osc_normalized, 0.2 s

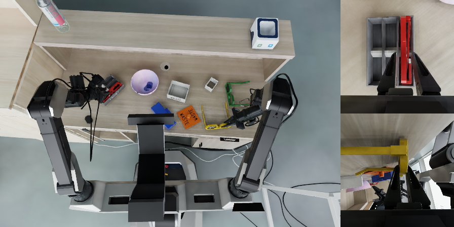R 268 -337 45, -18 63 -76, -98 -8 17, 9. L 457 292 72, 50 -43 -75, -67 -74 -3, 23. Camera 30 -49 1002, 30 0 -95, -2 -100 -1

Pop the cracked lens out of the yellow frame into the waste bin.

[0.000, 0.000, 0.000, 0.000, 0.000, 0.000, 1.00, -0.017, 0.010, 0.023, 0.000, 0.000, 0.000, 0.55]
